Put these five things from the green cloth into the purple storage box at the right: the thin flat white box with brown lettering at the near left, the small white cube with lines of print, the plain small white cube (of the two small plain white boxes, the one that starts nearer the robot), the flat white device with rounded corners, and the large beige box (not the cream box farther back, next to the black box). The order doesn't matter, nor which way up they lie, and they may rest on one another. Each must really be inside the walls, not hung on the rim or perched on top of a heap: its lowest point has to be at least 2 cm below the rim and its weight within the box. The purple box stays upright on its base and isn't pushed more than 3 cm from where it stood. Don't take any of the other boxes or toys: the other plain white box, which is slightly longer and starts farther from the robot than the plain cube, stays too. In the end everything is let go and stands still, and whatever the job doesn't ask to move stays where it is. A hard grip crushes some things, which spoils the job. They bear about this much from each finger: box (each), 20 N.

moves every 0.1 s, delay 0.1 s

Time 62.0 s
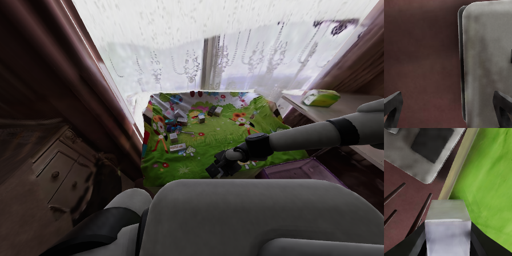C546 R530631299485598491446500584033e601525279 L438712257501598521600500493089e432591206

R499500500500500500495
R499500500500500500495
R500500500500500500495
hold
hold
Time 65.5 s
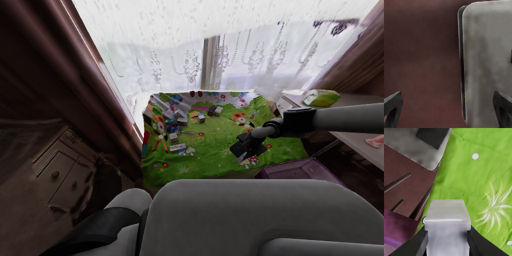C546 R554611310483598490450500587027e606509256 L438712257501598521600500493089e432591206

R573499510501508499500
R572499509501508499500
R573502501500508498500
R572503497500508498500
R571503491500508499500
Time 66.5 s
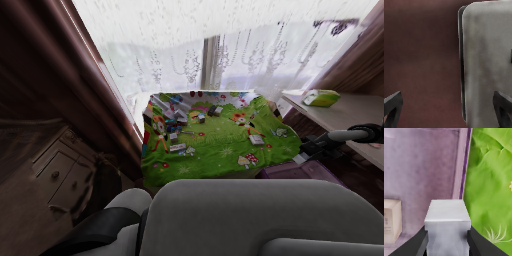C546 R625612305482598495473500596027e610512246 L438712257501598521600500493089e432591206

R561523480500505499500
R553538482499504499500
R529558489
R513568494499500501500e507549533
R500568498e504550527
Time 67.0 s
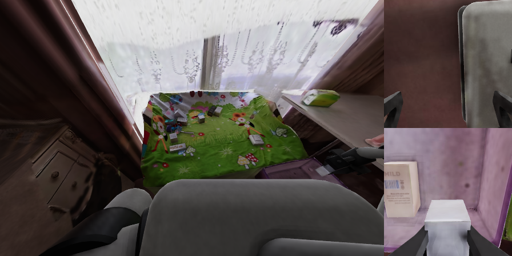C546 R649630298484599498480499598027e612525257 L438712257501598521600500493089e432591206

R497565495
R499550492
R498536499
R498524503
R499518502
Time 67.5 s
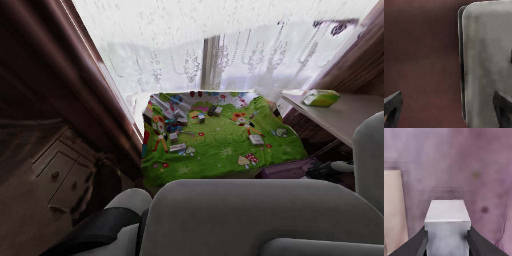C546 R648651297483598496479500598027e612542266 L438712257501598521600500493089e432591206

R499514499
R499510500
R499505502501500500526
R500503501500500500526
R501501502500500499516
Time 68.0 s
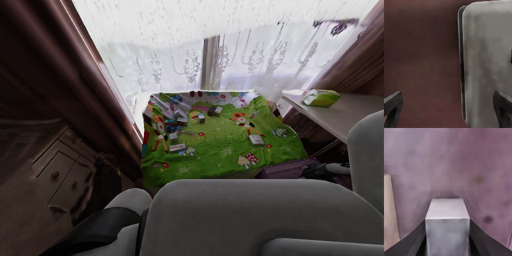C546 R648656297482598496479500598051e612547268 L438712257501598521600500493089e432591206

hold
hold
hold
hold
hold
hold
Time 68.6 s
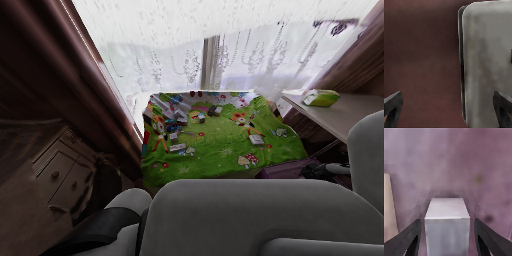C546 R648656297483598496480500598052e612547268 L438712257501598521600500493089e432591206

hold
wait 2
R500490499
R500479500
R502460502
R508447502
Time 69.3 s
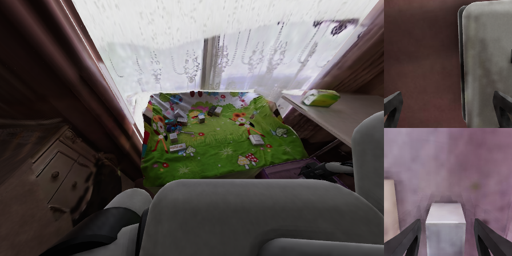C546 R646650297482598495478501598052e612539264 L438712257501598521600500493089e432591206

R505436502
R502431503
R488433508
R477437512502500500500
R458454518
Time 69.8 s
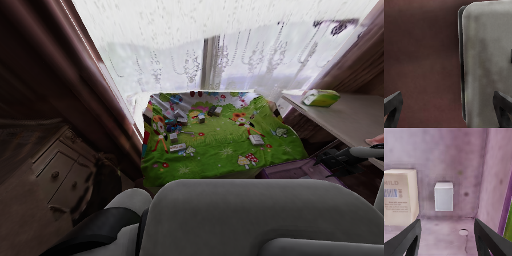C546 R641620299483598495478501597052e612518252 L438712257501598521600500493089e432591206

R449468523
R441484522501499500505
R440492523501498500505
R440496523500498500505
R439497523
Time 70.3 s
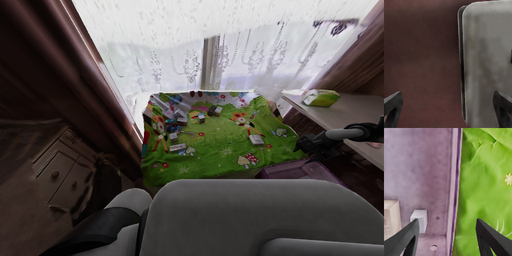C546 R616612310484599496477500597056e610510244 L438712257501598521600500493089e432591206

R434498525500497502500
R434498524500497502500
R436500523500497501500
R434500522500497501500e501511526
R433500522499497501506e501514530
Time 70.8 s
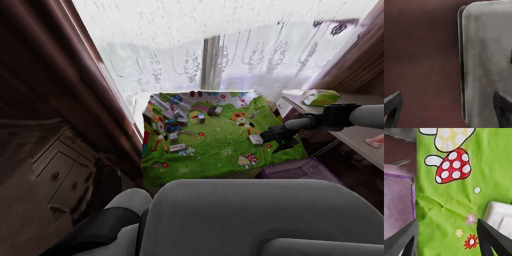C546 R586612323484599497474499597057e609511252 L438712257501598521600500493089e432591206

R433501520499497501506
R434506513497497501506
R431502515498496502500
R430500517499496502500
R430500514499497501500
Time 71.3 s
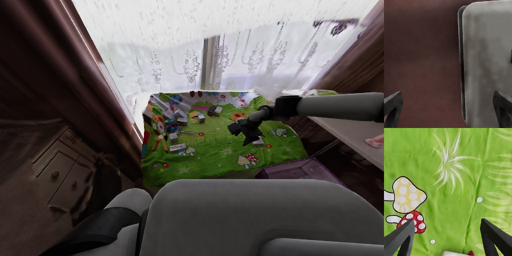C546 R552611335485599497470499595064e604519272 L438712257501598521600500493089e432591206

R429502511498497501500
R429501511499497502500
R431501512499497501500
R431502510498497501500e463527539
R430501510498497501500e459527536
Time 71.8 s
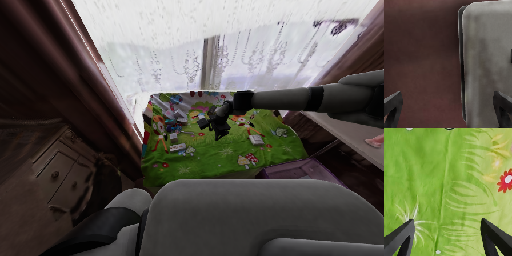C546 R522611342485599496467499594064e591527290 L438712257501598521600500493089e432591206

R430502510499498501500
R431502510499498501500
R429500511499497502500
R431502511
R433506509
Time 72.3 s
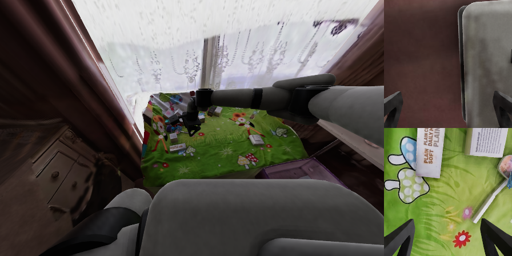C546 R489612349484599495464499593064e568537305 L438712257501598521600500493089e432591206

R444511505
R454514502
R474518500
R488519499
R497512499
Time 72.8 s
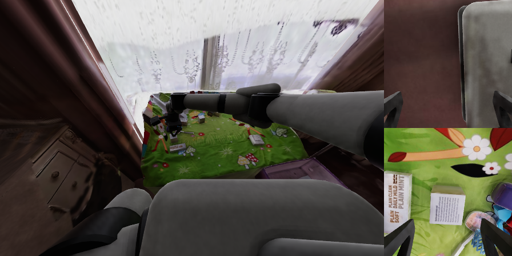C546 R468617352484599494463499593064e547543308 L438712257501598521600500493089e432591206

R500506501
hold
hold
hold
hold
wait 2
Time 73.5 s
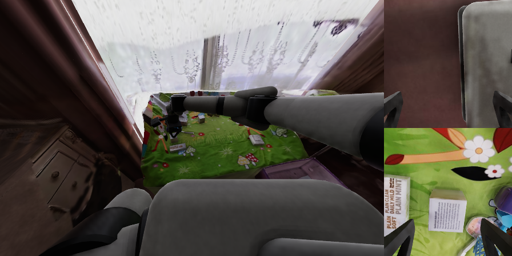C546 R468620352483598494463500593064e546545308 L438712257501598521600500493089e432591206

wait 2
R500503500500501500500
R501506499500503500500
R501508499500505500500
R501505499500503499500
R500505497499503500500
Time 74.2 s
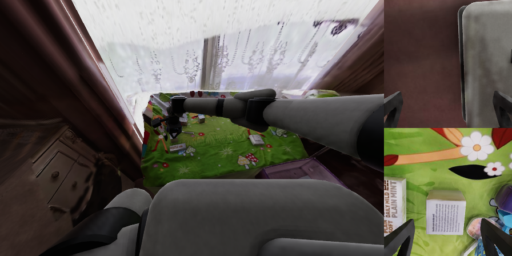C546 R468622353483598495467499594064e546546308 L438712257501598521600500493089e432591206

R500506498499504500500
R501508498499505500500
R500505499
R500505499
R500506499
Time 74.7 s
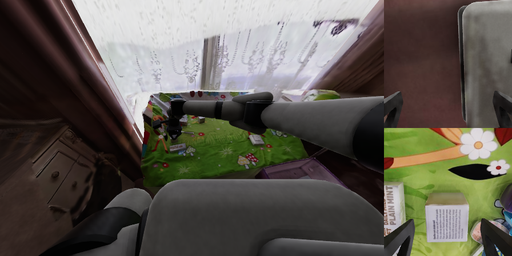C546 R468624353483598496472499596064e545548308 L438712257501598521600500493089e432591206

R500508498
R499505499
R500505499
R500506499
R500508499
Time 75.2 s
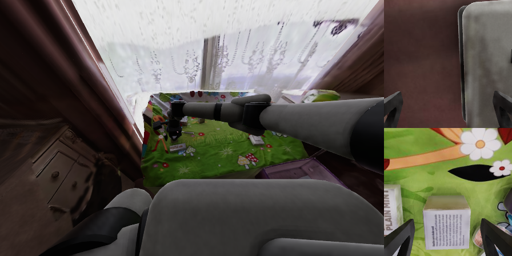C546 R468627353483598495472500596064e545550307 L438712257501598521600500493089e432591206

R500508499500500499495
R500508499500500500495
R499508499500500500495
R500506499500500500495
R501502499500500500495
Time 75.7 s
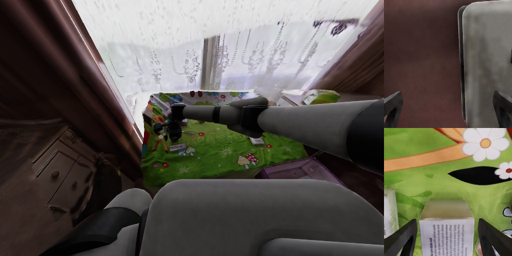C546 R469631353483598495473500596057e544551307 L438712257501598521600500493089e432591206

R500500499500499500495
R500500499500499500495
R500500499500500500495
R501500499500500499495
R500499499500500500495
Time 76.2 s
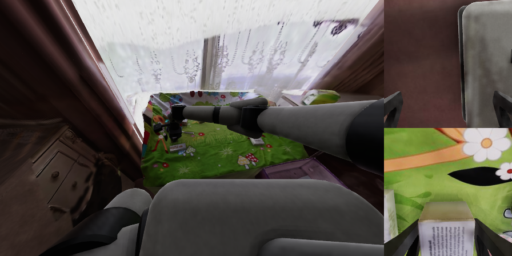C546 R468631352483598495472500596048e544552307 L438712257501598521600500493089e432591206

R501500499500500500495
R500499499500500500495
R501500501500500500495
R501500501500500500495
R501500501500500500495
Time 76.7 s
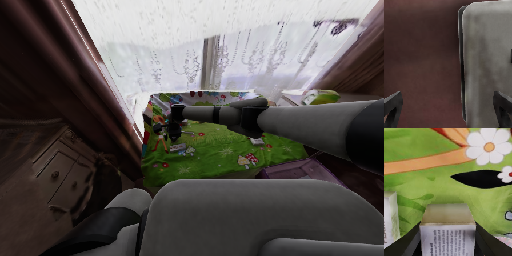C546 R468631352483598495472499596040e544552307 L438712257501598521600500493089e432591206

R501500500500500500495
R501500500500500500495
R501500500500500500495
hold
hold
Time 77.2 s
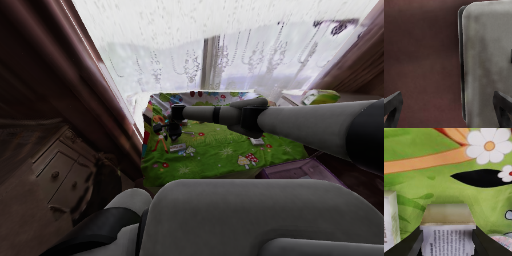C546 R468631352483598495472499596035e544551307 L438712257501598521600500493089e432591206

R501496501500500500507
R500491500
R499482500
R497476499
R498473499
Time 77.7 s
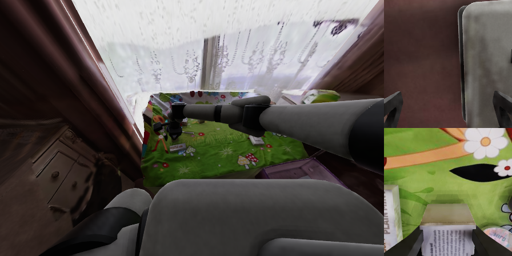C546 R469628352483598496472499596035e545550307 L438712257501598521600500493089e432591206

R499473500
R499474499
R498474499
R498483499
R499492499
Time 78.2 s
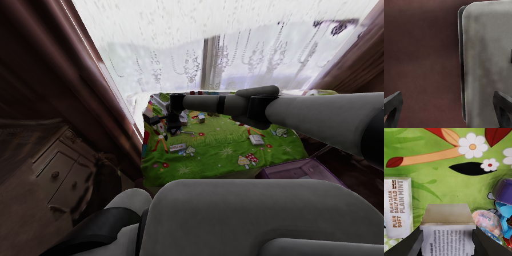C546 R468615353483598497471498596035e547544308 L438712257501598521600500493089e432591206

R499499497
R499499497
R498499497
R498499497
R498499498
R498499498
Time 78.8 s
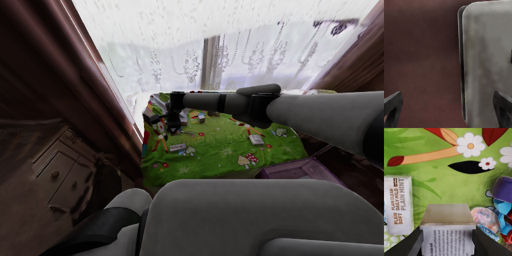C546 R469615352483598496472499596035e549543308 L438712257501598521600500493089e432591206

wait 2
R509496496
R519492493
R538492494
R553494496501502498500
R565497494501503498500
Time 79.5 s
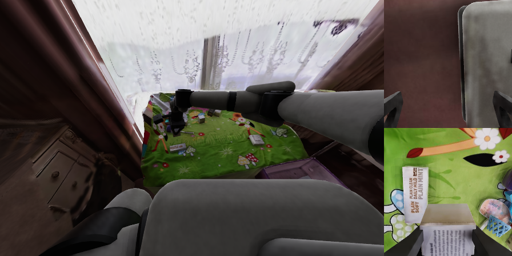C546 R479611347482598494470500595035e560540306 L438712257501598521600500493089e432591206

R571499493501503499500
R574501492501503499500
R575502492
R573501491
R573500492
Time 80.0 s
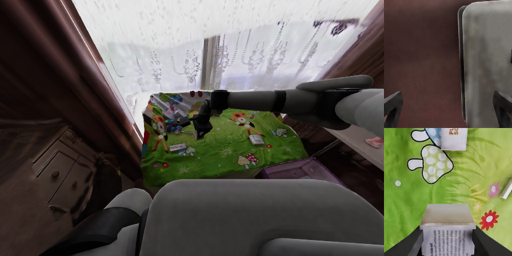C546 R508611341483598494472501596035e585534297 L438712257501598521600500493089e432591206

R573500491502503499500
R572500491501503499500
R571500489501503500500
R572500488501503499500
R572502483501503499500
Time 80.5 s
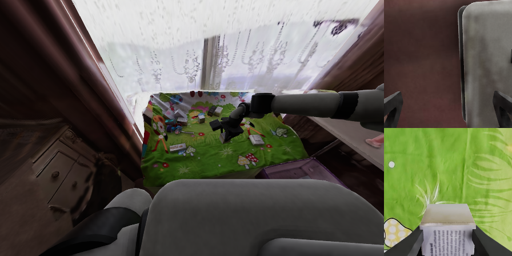C546 R542611335482598494474501597035e604524277 L438712257501598521600500493089e432591206

R570501482502502499500e520484451
R568501479502502499500
R568504474
R568505471500503499500
R569505471500504499500
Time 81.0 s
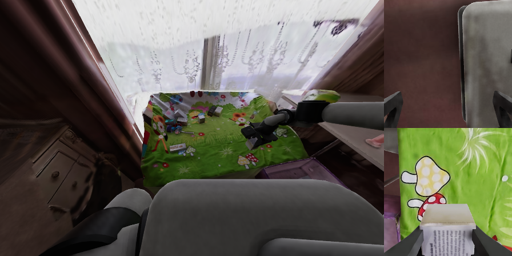C546 R576611322482598496475500597035e611515253 L438712257501598521600500493089e432591206

R569505471500504499500
R567505470
R567505468
R567505468
R566507468500503499500
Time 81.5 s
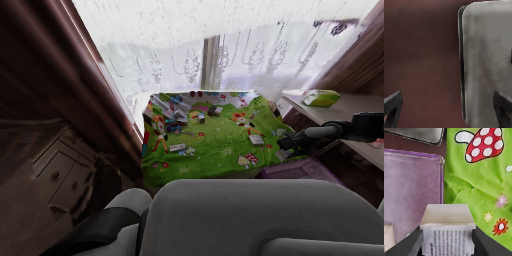C546 R607613308482598496478500597035e611510242 L438712257501598521600500493089e432591206

R565509468
R557524472
R550538475
R528557482
R511567491
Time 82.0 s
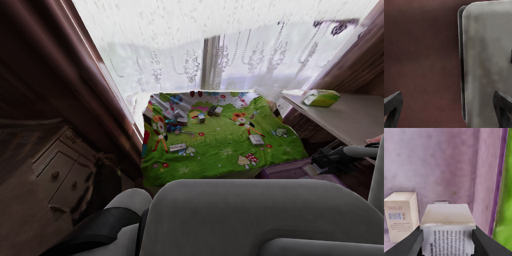C546 R634626295484599497482500598035e612516245 L438712257501598521600500493089e432591206

R499565498
R497559498
R499544498
R500533499
R501522499
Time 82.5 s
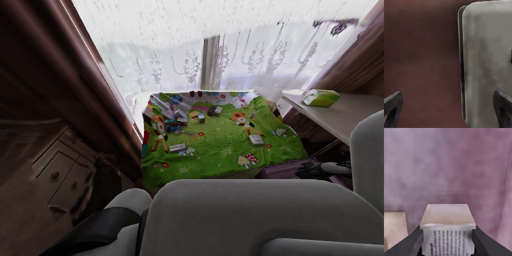C546 R633651295482598496480500598035e615531257 L438712257501598521600500493089e432591206

R502517500
R501512499
R501510499e502508499
R502505499501500499524
R501503495500500499524
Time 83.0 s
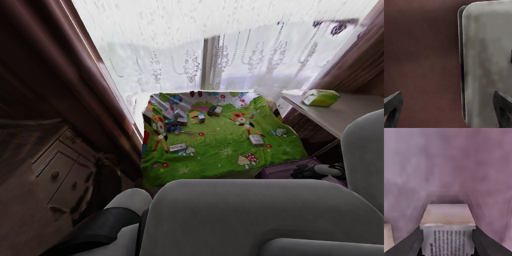C546 R633656297482598498480499598039e615537259 L438712257501598521600500493089e432591206

R504501491498500499515
R503501495
R502501496
R501501496
R502501497
R501501497
R501500498
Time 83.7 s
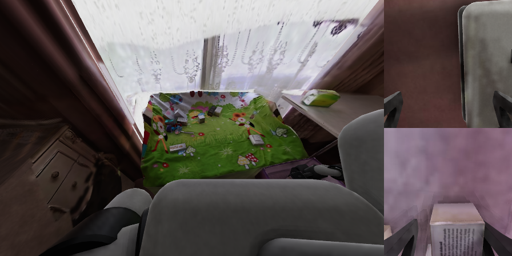C546 R633657296483598497480500598058e615536258 L438712257501598521600500493089e432591206

hold
hold
R501490499
R501480500
R501462502
R499450507
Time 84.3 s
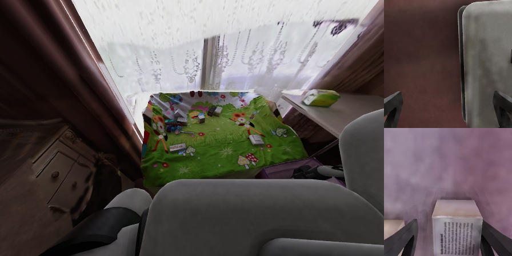C546 R634651293483598495480502598058e615531255 L438712257501598521600500493089e432591206

R499438507
R500433507502501500500
R492433517502502500511
R485437526502503500511
R473453541502503500516
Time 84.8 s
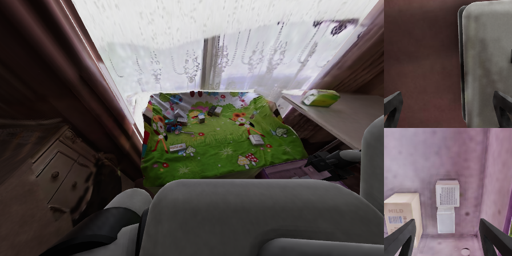C546 R632624297483598495482502598065e613515246 L438712257501598521600500493089e432591206

R466466551502503500510
R460481558502503501515
R454492560502502502511
R453498559501502502509
R452499558501502502500
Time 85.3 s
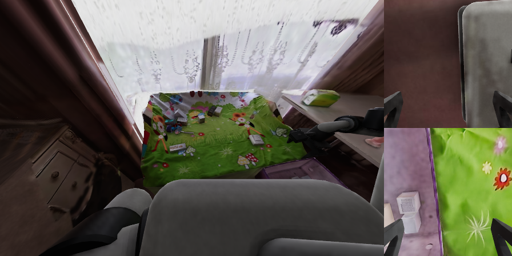C546 R615613323484599497490501600087e612515250 L438712257501598521600500493089e432591206

R453502559
R453506558501501501500
R463515545
R471522533e497531528
R485525516e499527517
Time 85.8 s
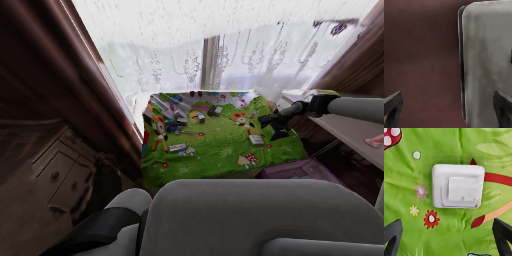C546 R598616348483599500492498600088e612525265 L438712257501598521600500493089e432591206

R493526503
R496517498
R498505502
R497499504
R497499504
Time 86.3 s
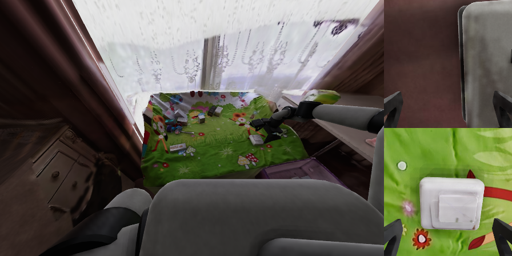C546 R596623348483599498492501600088e612532268 L438712257501598521600500493089e432591206

R497499504
R497498504
R499498503
R500499502
hold
R499502501
R500505501
R500506500
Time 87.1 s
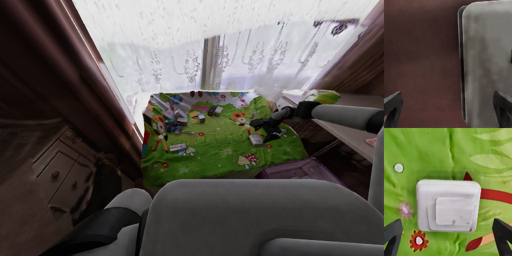C546 R596624349483599499492500600088e612532269 L438712257501598521600500493089e432591206

R500508499
R500510498
R500510498
R500509498
R499509499
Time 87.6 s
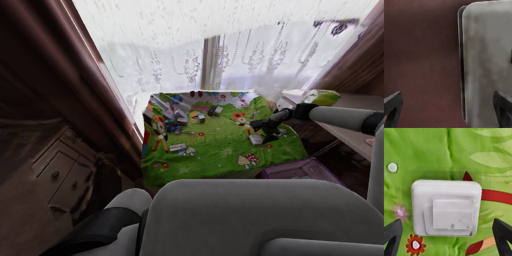C546 R596627349483599499493499600088e612534270 L438712257501598521600500493089e432591206

R499509499
R499509499
R499508499
R500508499
R499508499
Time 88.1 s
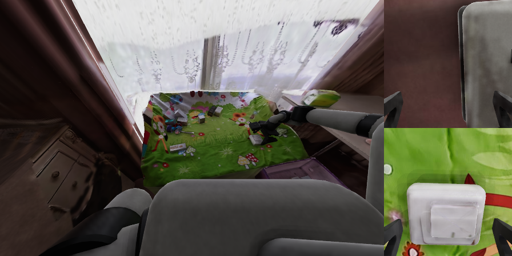C546 R596630349483599499493500600088e611535271 L438712257501598521600500493089e432591206

R499509499
R499507499
R500505499499499501495
R500502499499499501495
R500501498499500500495
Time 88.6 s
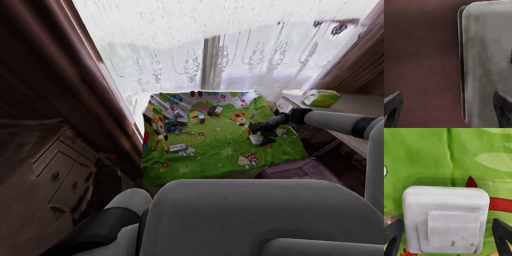C546 R596632350483598499492499600084e611537271 L438712257501598521600500493089e432591206

R499502497499500500495
R499502498499500500495
R499501498499500500495
R499502497499500500495
R499501498500500500495
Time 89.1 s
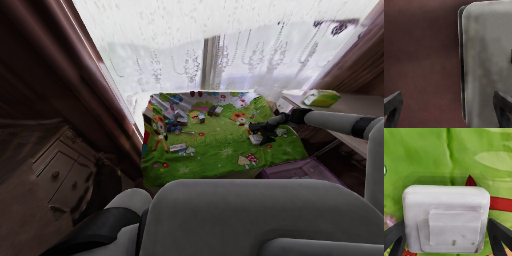C546 R596632349483598499492500600077e611537271 L438712257501598521600500493089e432591206

R499500499500500500495
R500499500500500500495
hold
hold
R501500500500500500507
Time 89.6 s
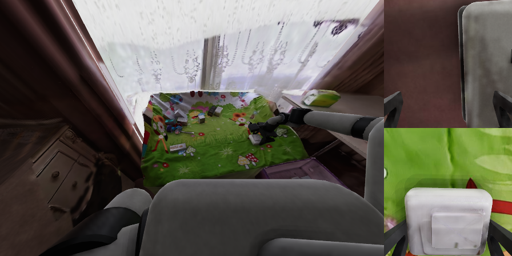C546 R596632349483598499492500600073e611537271 L438712257501598521600500493089e432591206

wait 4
R500495500
R500491500
R501483500
R500475502
R501472503
R501472502
R500474500
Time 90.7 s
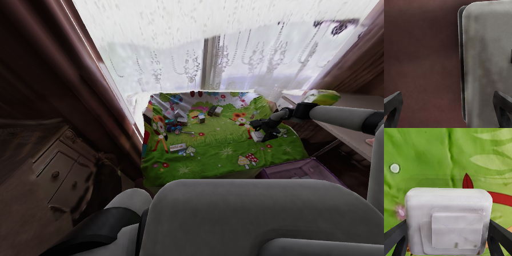C546 R596623349483598498492500600073e612532269 L438712257501598521600500493089e432591206

R500474500
R500483500
R501492501
hold
hold
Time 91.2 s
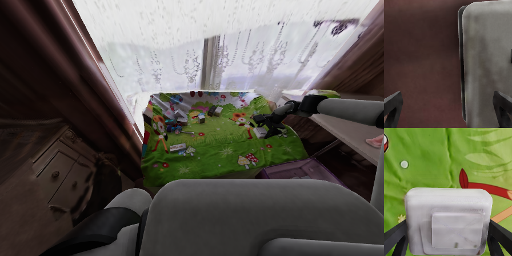C546 R596617349483599499492500600073e612528267 L438712257501598521600500493089e432591206

hold
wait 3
R503496491
R507493483
R514492469501499500500
R519492462
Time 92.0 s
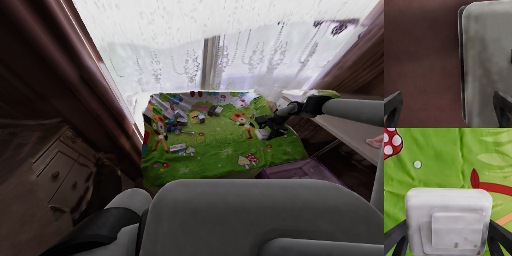C546 R597616344482598497491501600073e613525263 L438712257501598521600500493089e432591206

R524495450501498500500
R527497445501498499500
R528500441501497499500
R528501441501496499500
R528504441501497499500
